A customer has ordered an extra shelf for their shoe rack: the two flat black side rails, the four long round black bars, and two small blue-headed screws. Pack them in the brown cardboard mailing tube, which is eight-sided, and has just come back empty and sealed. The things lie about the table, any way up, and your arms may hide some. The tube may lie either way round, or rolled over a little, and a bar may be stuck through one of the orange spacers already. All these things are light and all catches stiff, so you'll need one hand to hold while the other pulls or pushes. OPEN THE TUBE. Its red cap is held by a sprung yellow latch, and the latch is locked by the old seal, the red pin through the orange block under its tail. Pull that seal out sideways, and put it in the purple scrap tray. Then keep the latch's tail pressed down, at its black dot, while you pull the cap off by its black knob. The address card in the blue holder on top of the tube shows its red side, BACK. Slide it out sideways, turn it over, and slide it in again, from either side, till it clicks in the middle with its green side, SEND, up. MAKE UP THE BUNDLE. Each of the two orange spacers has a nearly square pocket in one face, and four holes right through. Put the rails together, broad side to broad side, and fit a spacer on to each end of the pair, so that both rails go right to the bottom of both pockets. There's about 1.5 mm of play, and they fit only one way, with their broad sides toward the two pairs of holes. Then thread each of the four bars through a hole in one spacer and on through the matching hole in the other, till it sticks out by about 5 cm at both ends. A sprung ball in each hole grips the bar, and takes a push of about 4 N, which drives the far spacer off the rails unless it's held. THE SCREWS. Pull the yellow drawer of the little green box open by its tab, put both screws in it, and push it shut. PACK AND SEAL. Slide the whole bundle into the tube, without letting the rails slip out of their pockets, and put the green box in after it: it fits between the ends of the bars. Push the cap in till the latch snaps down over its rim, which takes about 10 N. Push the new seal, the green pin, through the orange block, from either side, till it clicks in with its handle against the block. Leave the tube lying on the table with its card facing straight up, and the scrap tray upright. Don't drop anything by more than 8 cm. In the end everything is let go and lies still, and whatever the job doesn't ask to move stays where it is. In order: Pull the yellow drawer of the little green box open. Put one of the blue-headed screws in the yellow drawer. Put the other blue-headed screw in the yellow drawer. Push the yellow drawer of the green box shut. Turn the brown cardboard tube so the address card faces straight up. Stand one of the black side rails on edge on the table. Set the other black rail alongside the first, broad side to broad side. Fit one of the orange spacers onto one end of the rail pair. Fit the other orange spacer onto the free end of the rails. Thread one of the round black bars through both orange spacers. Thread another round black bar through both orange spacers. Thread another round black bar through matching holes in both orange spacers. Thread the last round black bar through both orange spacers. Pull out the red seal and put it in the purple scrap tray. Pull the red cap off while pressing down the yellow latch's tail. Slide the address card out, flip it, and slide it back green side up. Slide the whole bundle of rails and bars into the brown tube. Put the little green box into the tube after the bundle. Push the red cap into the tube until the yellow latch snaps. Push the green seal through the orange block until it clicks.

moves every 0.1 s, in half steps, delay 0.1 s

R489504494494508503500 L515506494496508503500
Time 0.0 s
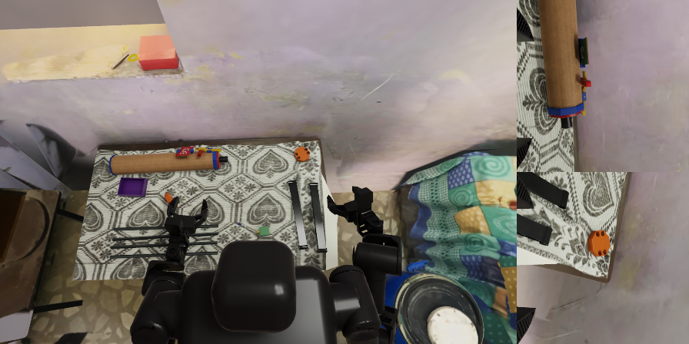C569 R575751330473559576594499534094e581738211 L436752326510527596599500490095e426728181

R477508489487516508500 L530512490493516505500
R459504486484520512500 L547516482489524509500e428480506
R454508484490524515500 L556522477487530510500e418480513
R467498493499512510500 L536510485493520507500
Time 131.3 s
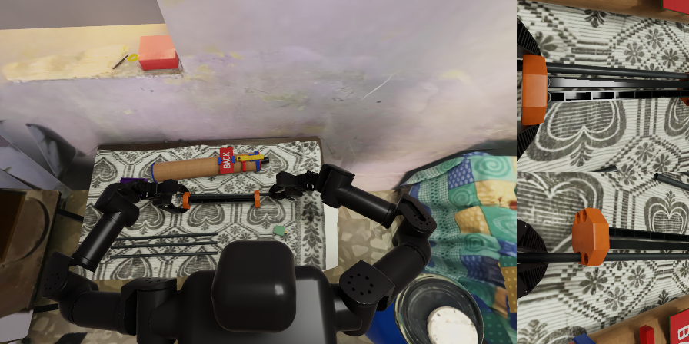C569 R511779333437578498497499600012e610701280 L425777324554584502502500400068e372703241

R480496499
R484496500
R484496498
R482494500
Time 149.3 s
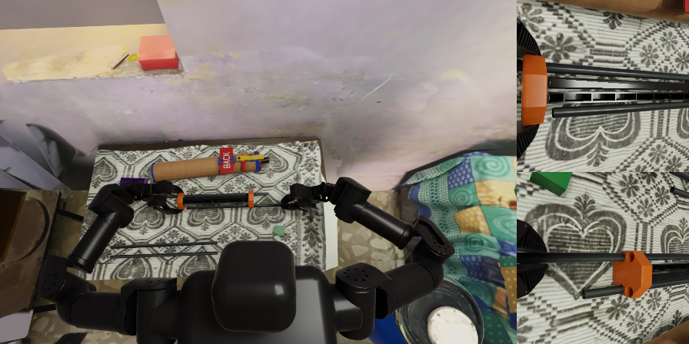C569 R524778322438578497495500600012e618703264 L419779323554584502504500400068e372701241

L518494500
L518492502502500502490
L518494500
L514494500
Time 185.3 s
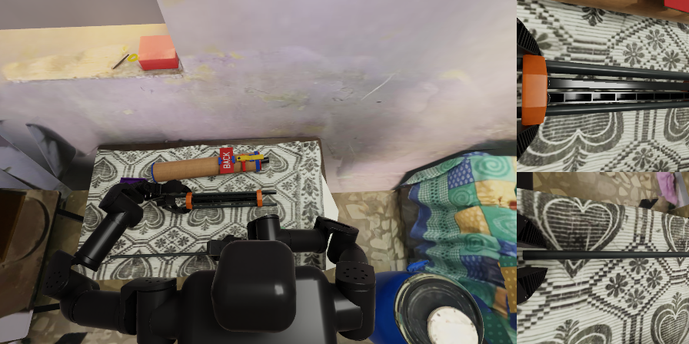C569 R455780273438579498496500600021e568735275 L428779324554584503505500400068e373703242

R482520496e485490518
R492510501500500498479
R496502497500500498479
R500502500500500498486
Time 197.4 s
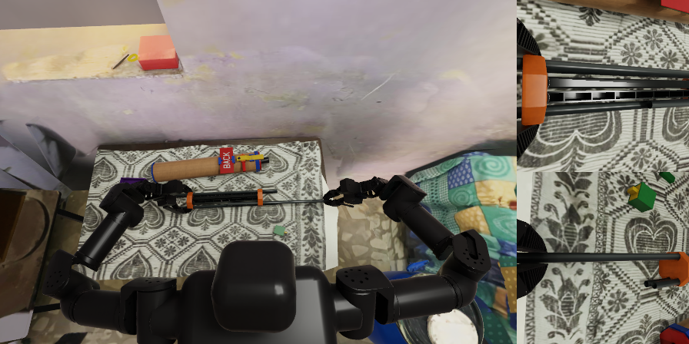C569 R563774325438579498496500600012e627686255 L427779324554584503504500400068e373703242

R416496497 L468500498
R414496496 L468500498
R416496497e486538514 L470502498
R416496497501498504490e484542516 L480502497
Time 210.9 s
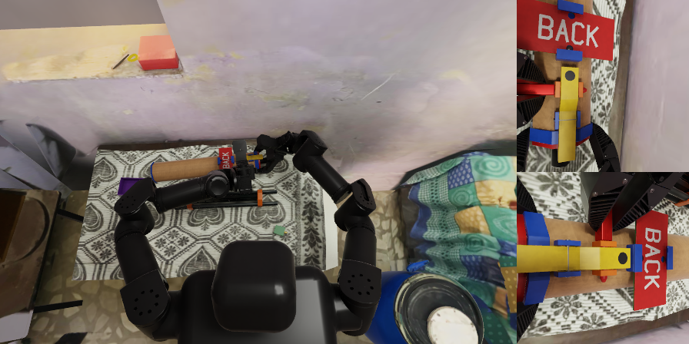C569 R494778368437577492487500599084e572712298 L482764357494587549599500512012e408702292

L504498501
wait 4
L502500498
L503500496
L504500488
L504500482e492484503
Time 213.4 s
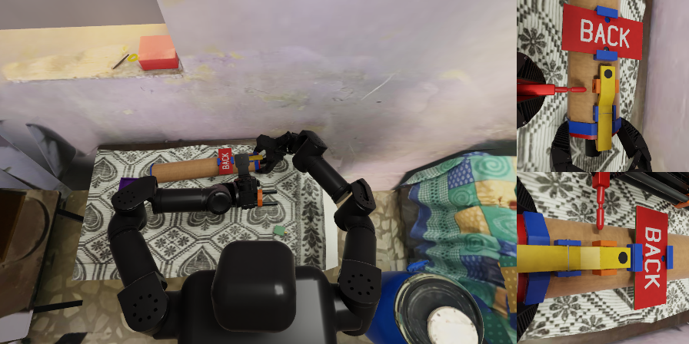C569 R493778368437577491486501599084e572712298 L485764344494587549599500513012e407694294

R501500504
R501500504
R501500504
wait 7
R502500500500500500514 L486478500500496498490
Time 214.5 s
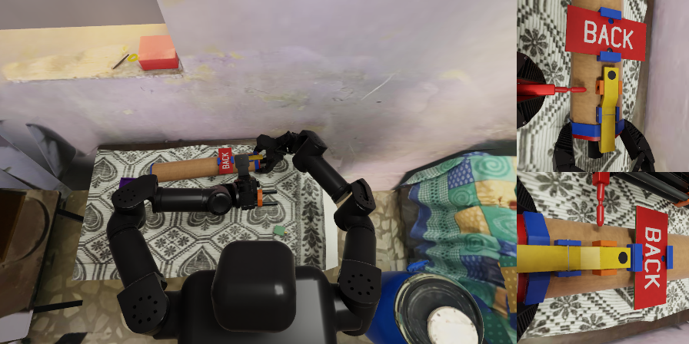C569 R494778368437577491487500599084e572711298 L485764344494587549599500512012e406692295

R500500500500500500512 L474456500500492498490
R514480500500500500510 L435462503500478498490
R528460500500500500506 L405480501498468498490e447476473
R550434505 L385496497496462497490e440478464
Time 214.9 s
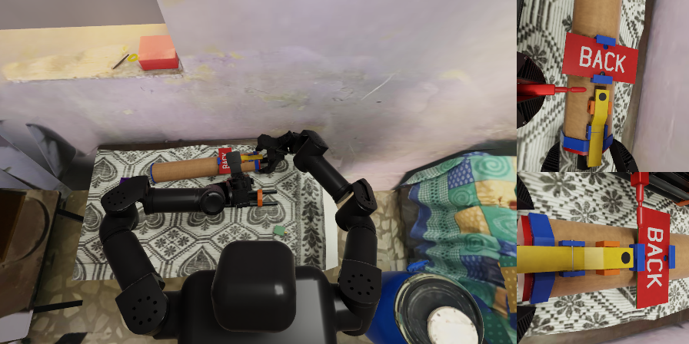C569 R497776368437578492488500599095e575710298 L473759343489588547596498526012e399690291

R557414508 L385496497496462497490
R543440508504498488500 L384500494494460497490
R522474503505498476500 L385500497497460496490
R501496494504496470500 L388502495497462496490
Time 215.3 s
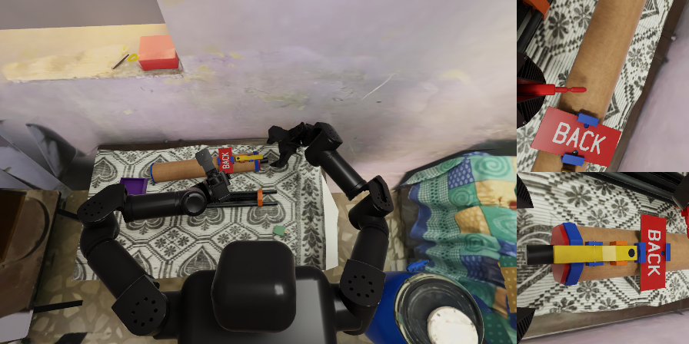C569 R507766370444583494488499599095e582705299 L450758343479589540585497552012e388686282

R501502496502498468500 L386502493496462497490e456482454
R495502493501496474460 L386500495496460497490e461478456
R495502493501496478460 L385498499496460497490
R497502494500498484460 L383498498497460496490
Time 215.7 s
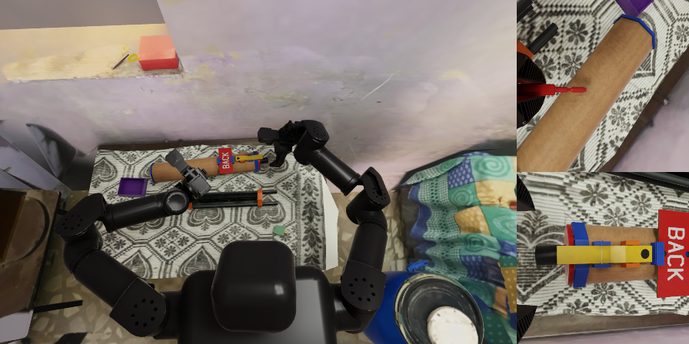C569 R509767371463593496489500599076e579701302 L427759341471591530568497574012e380684273

R493498493501496490475 L383498498499460496490
R495498493501498496491 L383496500498460498490
R495498493 L385498499496460497490
R493496495 L383496500497460496490
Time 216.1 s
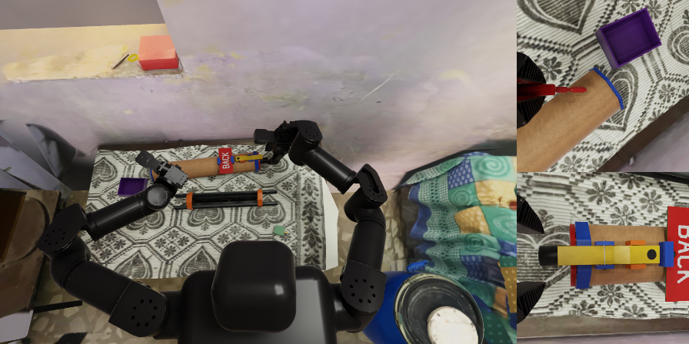C569 R509767371467594497488499599051e577700303 L404759341467592519545498589012e375682265

R495498495 L383496500499460496490
R495498495 L381496500498460498490
R495498495 L383496498496460497490
R495498495 L397510498498466498490
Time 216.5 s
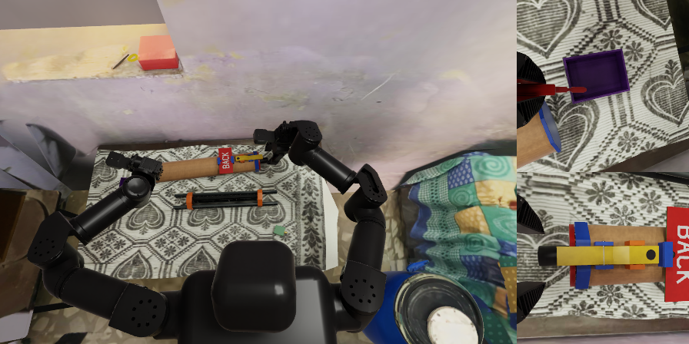C569 R508767371467594497488499599051e577700303 L381759340466594507518500598012e372681260

R495498495 L413524498500470498490
R497498496 L444546494498480498490
R496498497 L468556498498490500490
L488548496
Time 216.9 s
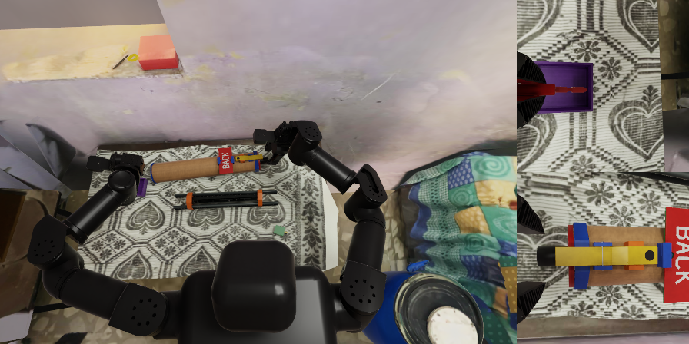C569 R508767370467594496488500599051e577700303 L369765340466594503504499600012e372682260

L491538495498496500490
L494520497
L498508498
hold
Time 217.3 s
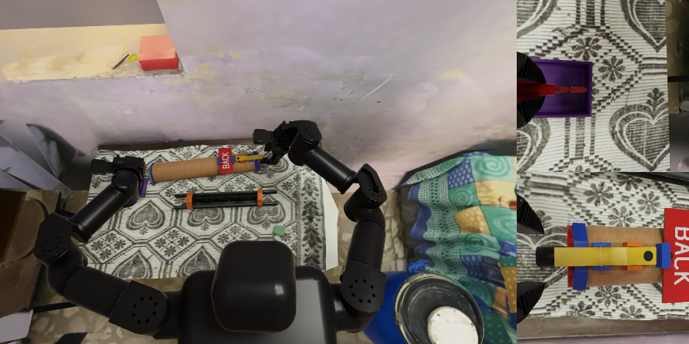C569 R508767370467594496488500599051e577700303 L368771340466594501502499600013e373684262

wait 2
L500514498
L498526500
L498534498
L498534498
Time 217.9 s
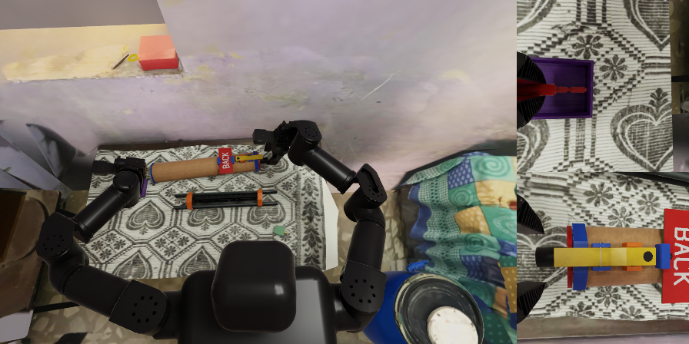C569 R508767370467594496488500599051e577700303 L367775340467594502502499600013e374685263

L500528498
L498520498
L498510500498500500521
L498504500498500500521
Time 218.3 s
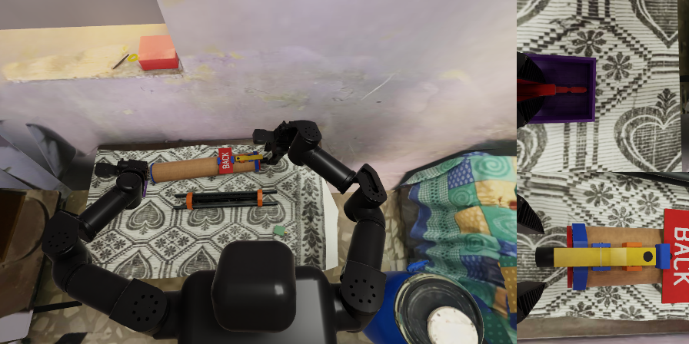C569 R508767370467594496488500599051e577700303 L367779340467594501502500600013e375687264

L500500500500502500518
L500500498500502500507
hold
hold
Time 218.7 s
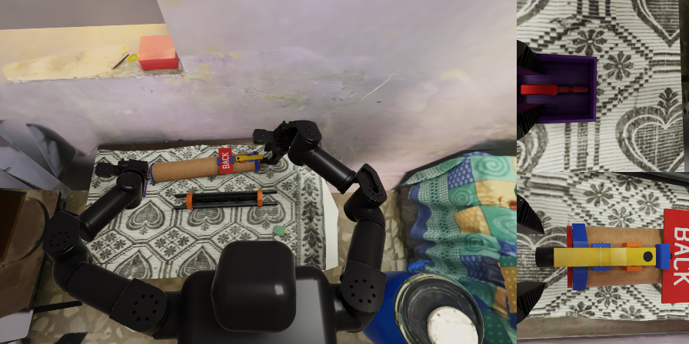C569 R508767370467594496488500599051e577700303 L368779340467594501503500600032e375687264

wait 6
L510474501
L518450500
L531434506502508500500
L541432512504518501500
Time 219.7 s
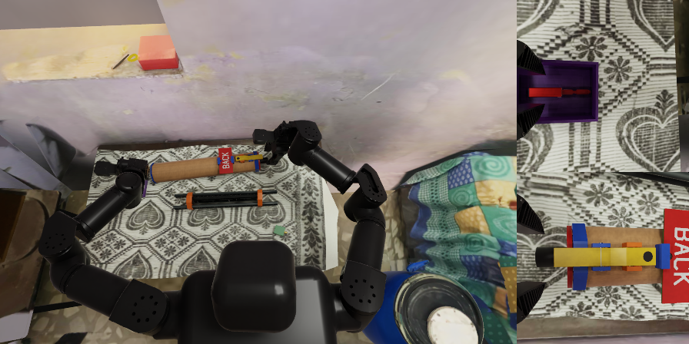C569 R508767370467594496488500599051e577700303 L370772340466594501505501600032e374685262

L548442515504528499500
L550452517504536499500
L548460515504538501500
L548460515504536501500
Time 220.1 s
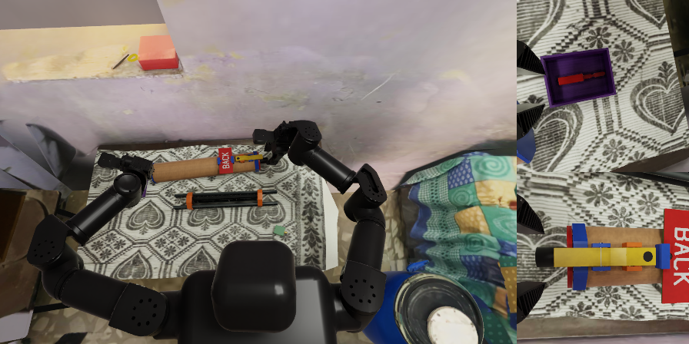C569 R508767370467594496488500599051e577700303 L380762342468594511529498596032e372681259

L548466515504536499500
L548470517506538499500
L548480515504538501500
L548488515504536501500
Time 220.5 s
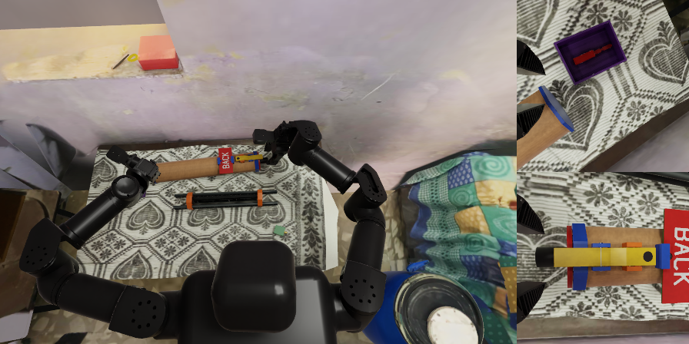C569 R508767370467594496488500599051e577700303 L390757345473594522554496584032e370679257

L548492517504536501500
L548496515504538501500
L548498515504538501500
L549498513504538499500
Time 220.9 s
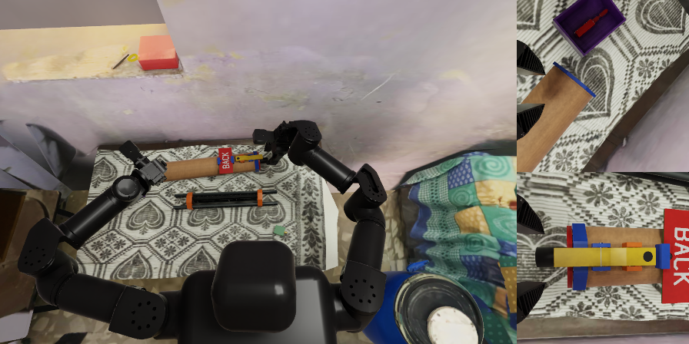C569 R508767370467594496488500599051e577700303 L400756348480593531575494566032e370679257

L551498513504538499500
L548498515504536501500
L548498515504536501500
L548498515504536501500
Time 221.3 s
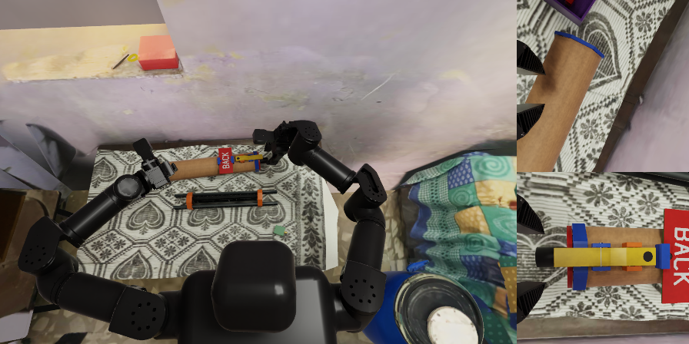C569 R508767370467594496488500599051e577700303 L411756350490592538590492543032e371678258

L548498515502536500500
L548498515502538500500
L546496516504538501500
L546496516504536501500
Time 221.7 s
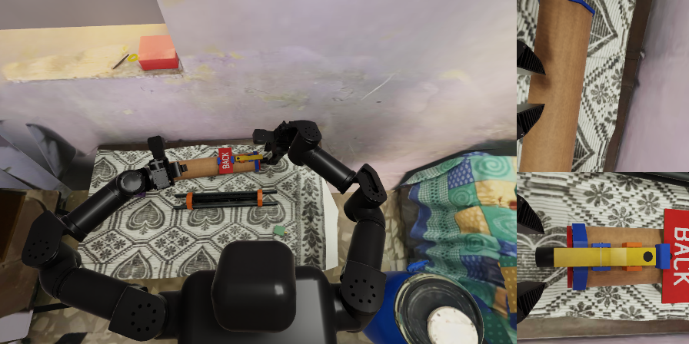C569 R508767370467594496488500599051e577700303 L421756352501591541598491516032e373678262

L548496517504536501468e513508524
L548498517504536501468e515510526
L550500515504536501477
L548498515504536501495
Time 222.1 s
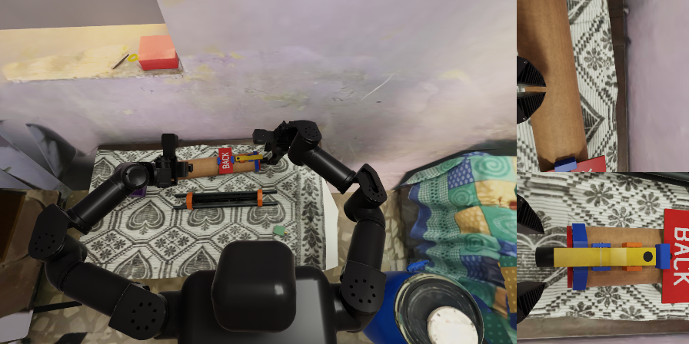C569 R508767370467594496488500599051e577700303 L431757355512590542599492489000e375678267

L550496515504538501500
L548494519504536501500
L550494517504536499500
L548494517506536499500
